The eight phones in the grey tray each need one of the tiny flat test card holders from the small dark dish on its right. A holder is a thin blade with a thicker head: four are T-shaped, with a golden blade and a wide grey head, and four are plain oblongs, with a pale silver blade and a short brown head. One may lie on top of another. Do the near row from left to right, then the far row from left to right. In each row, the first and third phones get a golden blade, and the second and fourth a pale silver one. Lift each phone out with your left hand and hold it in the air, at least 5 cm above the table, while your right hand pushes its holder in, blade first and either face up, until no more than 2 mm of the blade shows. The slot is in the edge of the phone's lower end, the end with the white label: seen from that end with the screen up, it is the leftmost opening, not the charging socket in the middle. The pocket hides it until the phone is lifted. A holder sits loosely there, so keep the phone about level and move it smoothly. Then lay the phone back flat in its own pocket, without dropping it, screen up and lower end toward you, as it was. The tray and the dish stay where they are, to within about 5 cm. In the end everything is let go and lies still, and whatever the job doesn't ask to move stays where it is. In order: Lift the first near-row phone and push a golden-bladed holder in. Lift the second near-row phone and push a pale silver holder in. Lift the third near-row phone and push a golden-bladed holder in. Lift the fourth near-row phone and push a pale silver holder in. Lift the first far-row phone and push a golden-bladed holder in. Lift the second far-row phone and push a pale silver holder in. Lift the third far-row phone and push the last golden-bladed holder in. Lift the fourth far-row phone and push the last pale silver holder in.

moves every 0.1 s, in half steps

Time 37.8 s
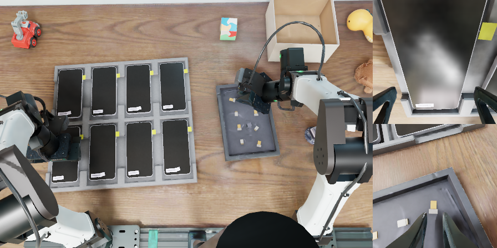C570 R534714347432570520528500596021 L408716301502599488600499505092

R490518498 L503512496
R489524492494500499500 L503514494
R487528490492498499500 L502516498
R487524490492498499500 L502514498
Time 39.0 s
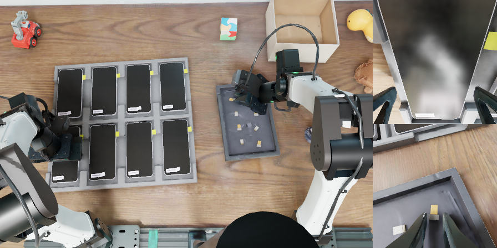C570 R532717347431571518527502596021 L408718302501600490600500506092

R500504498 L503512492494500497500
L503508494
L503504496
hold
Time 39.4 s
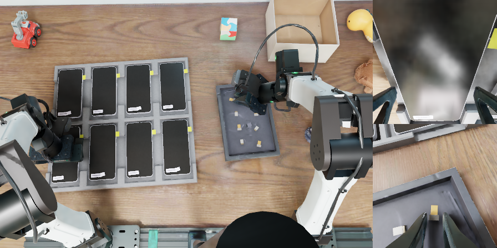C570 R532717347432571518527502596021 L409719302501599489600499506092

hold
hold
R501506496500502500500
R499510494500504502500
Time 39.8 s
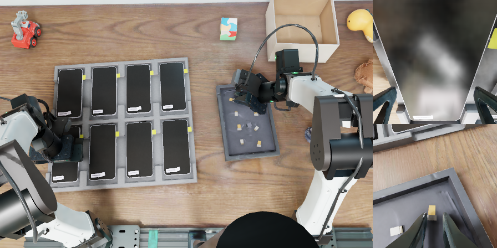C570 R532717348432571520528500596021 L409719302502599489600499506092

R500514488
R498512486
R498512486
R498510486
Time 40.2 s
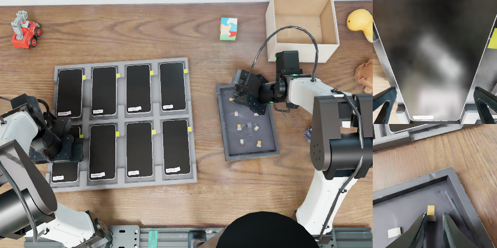C570 R532718348432570521529500596021 L409719302502599489600499506092

R498510486
R498510486
R498510486
R498510486
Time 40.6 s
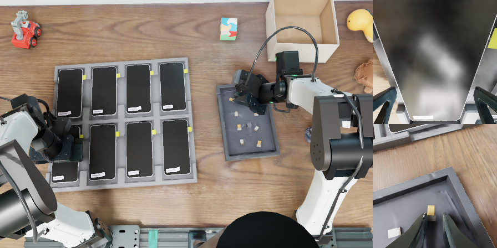C570 R532718348432570521530500596021 L409719302502599489600499506092

R498510486
R498510486
R498510486
R498510486
R498510486
R498510486
R498510486
R498498486496502497500
R498484486496506497500
R498482488496506497500
R498480490
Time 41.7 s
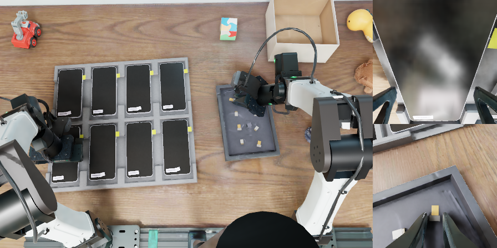C570 R532718346432571521531502595021 L409719302502599489600499506092

R500480498
R498482498
R500486498
R498490498
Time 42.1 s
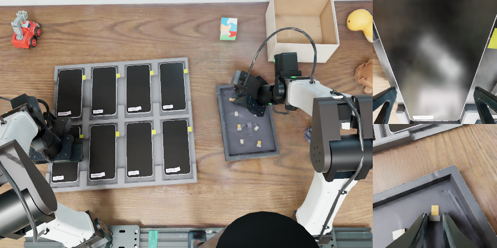C570 R532718346433571521532503595021 L409719302502599489600499506092

R498490498
R498490498
R498490498
R498490498
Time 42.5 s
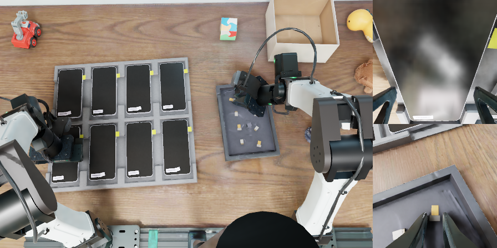C570 R532718346433571521532503595021 L409719302502599489600499506092

R500490498
R500490498
R500490500
R502490502
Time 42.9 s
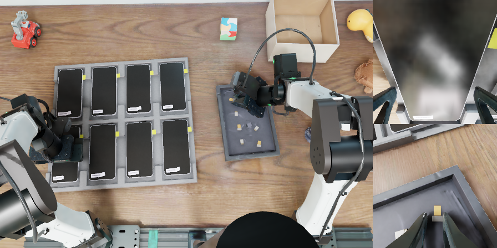C570 R531718346433571521532502595021 L409719302502599489600499506092

R501490504
R502492502
R501494504
R502496502
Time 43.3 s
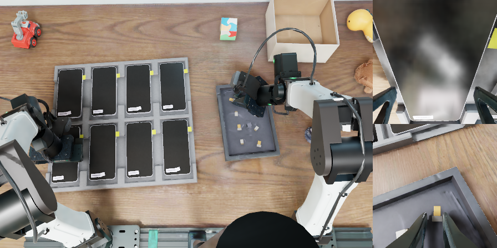C570 R531717346433571521532502595021 L409719301502599489600499506092

R502498502
R502498502
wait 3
R500502500500496502500
R502504500500492502500
R502506502502492502500
R503506509506494503500
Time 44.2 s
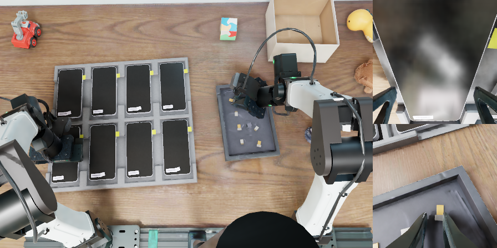C570 R531717344433572519530503595021 L409719301502599489600499506092

R502508510
R503508509
R501508508
R503508509
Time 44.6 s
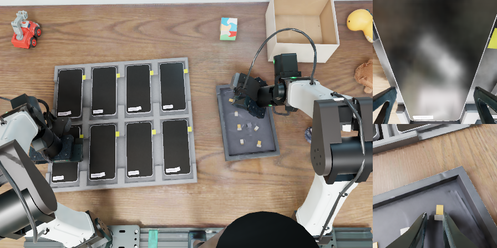C570 R531717345433571519529502596021 L409720301502599489600499506092

R503508509
R501510506
R499510506
R499508504
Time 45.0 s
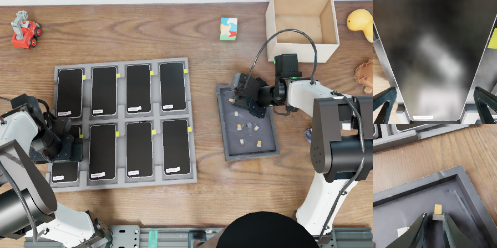C570 R532718345431570519529502596021 L409720301502599489600499506092

R499502504
hold
hold
hold
R502502500498500498480 L500500500500500500468
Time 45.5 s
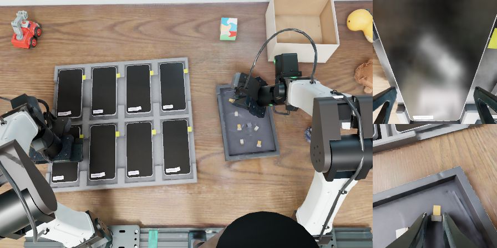C570 R532718345431570519529502596021 L409720301502599489600499506092

R502502500498500498480 L500500500500500500468
R502502500498500498490 L500500500500500500485
R502502498498500498490 L500500500500500500485
R501502496498500498490 L500500500500500500485
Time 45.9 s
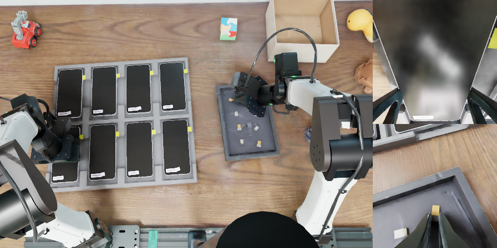C570 R532718346431570519528502596011 L409720301501599489600499506076

hold
hold
R496482499 L500480500
R492464501 L500460500
R475434494504514501490 L516428515502490500490
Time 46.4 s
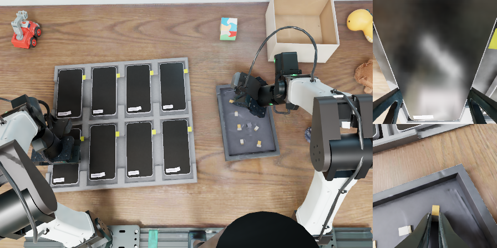C570 R532717345432571517529504596011 L410718299503599484600498507076

R462404486510528503490 L527400536507480505490
R452410458509534507490 L545410565515476506490
R455440437500538510490 L556434581521474507490
R463478422490540511490 L563456578517470505490
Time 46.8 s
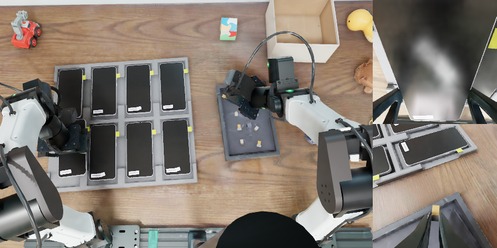C570 R524705341434567533541495591011 L418710305502599484599500513076

R481498438485532506490 L543464553512474502490
R482494443489532506490 L542468555512474502490
R478490444497536508490 L550472558510472502490
R469488426497538508490 L569474567508472499490
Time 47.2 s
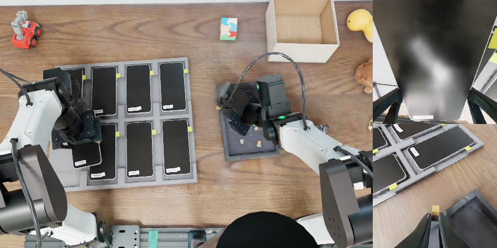C570 R519704331437566541552497585011 L427708311502599486597501523076

R482492447495530505490 L548476554508476499490
R489494452495534505490 L548476554508474499490
R486496447497538506490 L554474557508472499490
R478494430499540508490 L569474567508472499490
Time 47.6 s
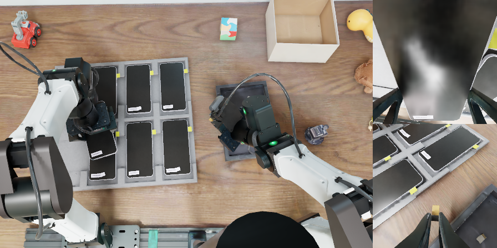C570 R513703322441565548562499578011 L436707317503599486595502532076

R493494454499534508490 L551476552508478499490
R493494465499538508490 L551476552508476499490
R481496465501540506490 L556474555508474499490
R469492453503542509490 L571472567509472497490
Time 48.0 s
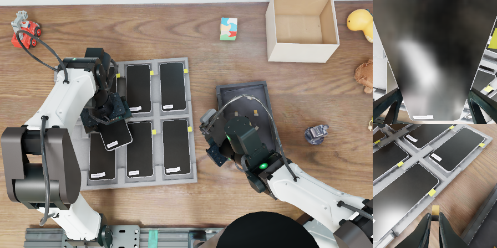C570 R506702314446564554570500571011 L445706323503599487591503540076

R490494474503536507490 L553474551509478497490
R502494500503536507490 L553474551507476497490
R498494514503532507490 L558474555506476499490
R481494515503528507490 L575474566509474497490
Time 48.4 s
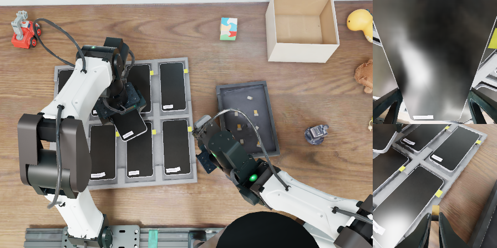C570 R503703312453564561579500561011 L455706330504599487587503549076

R483492516503520507490 L555476549509480497490
R483480522507516509490 L556474547507476497490
R485478520505512509490 L559472549507474497490
R481480517505508507490 L574472560509474497490
